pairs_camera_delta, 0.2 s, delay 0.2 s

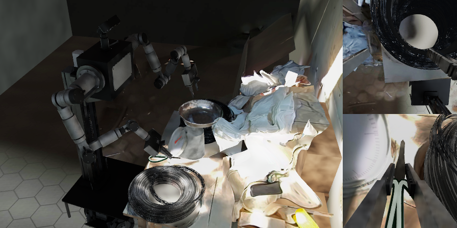R -8 245 1976, 71 62 34, -10 56 -82, 17. L 159 -144 2250, 29 84 46, -34 54 -77, 92. Camera 1389, 0 -83 -56

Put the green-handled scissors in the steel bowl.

R: position x=-4 y=-8 z=-8 rotation rx=+0.0 ry=-0.4 rz=-0.3 grip=-17 | L: position x=+0 y=+0 z=+0 rotation rx=+0.0 ry=-0.1 rz=-0.1
